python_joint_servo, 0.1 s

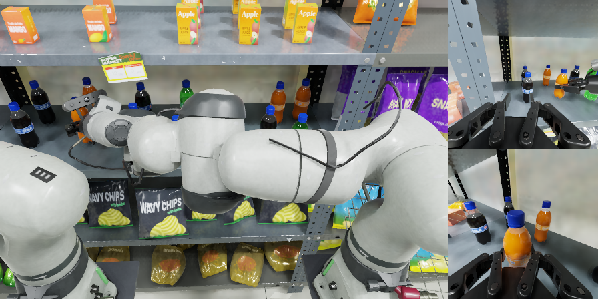R joints -95 -89 122 -69 0 198 67, 548 429 82, 72 57 -38, 62 -78 0, 55. L joints -23 -90 116 -151 19 171 94, 377 653 151, 98 -11 -19, -11 -99 1, 49. Camera -328 13 690, 76 -5 -64, -5 -100 2
right.servo_j([-1.656, -1.546, 2.125, -1.207, 0.001, 3.458, 1.164])
right.gripper.move(0.055)
left.servo_j([-0.400, -1.571, 2.016, -2.642, 0.336, 2.984, 1.644])
left.gripper.move(0.049)

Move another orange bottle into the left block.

right.servo_j([-1.681, -1.568, 2.115, -1.150, 0.008, 3.437, 1.168])
right.gripper.move(0.015)
left.servo_j([-0.402, -1.562, 2.002, -2.644, 0.251, 2.986, 1.712])
left.gripper.move(0.050)
